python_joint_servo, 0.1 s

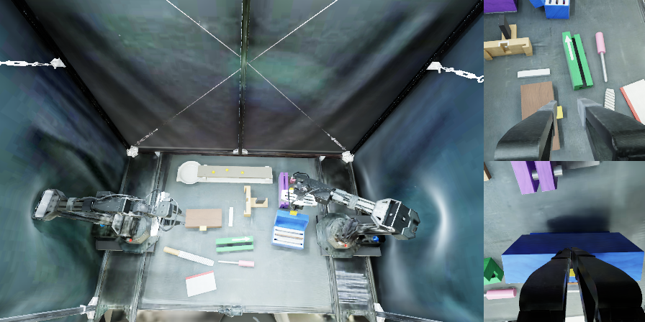R joints -32 -17 39 9 69 65, 92 -246 133, -13 5 -99, -17 -99 -3, 0. L joints -2 -50 40 1 50 -1, -4 209 302, -2 -76 -65, -100 4 -1, 18. Camera -218 -1 1239, 44 -1 -90, 2 -100 2
right.servo_j([-0.564, -0.297, 0.687, 0.160, 1.196, 1.140])
right.gripper.move(0.000)
left.servo_j([-0.042, -0.872, 0.699, 0.026, 0.875, -0.015])
left.gripper.move(0.018)

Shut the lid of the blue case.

right.servo_j([-0.466, -0.315, 0.685, 0.126, 1.224, 1.237])
